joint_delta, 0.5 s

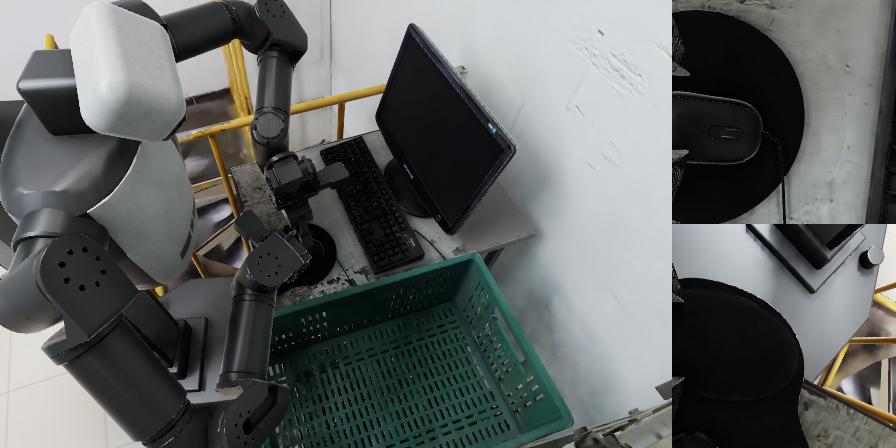R joints -41 -34 83 -123 26 38 78, 203 10 17, -25 23 -94, 71 70 -2, 50. L joints -81 45 -115 -133 155 -28 72, 286 100 65, 5 2 -100, 37 -93 0, 50. Camera 330 -477 999, 4 55 -84, 100 -7 0

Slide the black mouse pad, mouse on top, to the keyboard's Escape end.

R499502499503499499499494 L474472483505527483490542
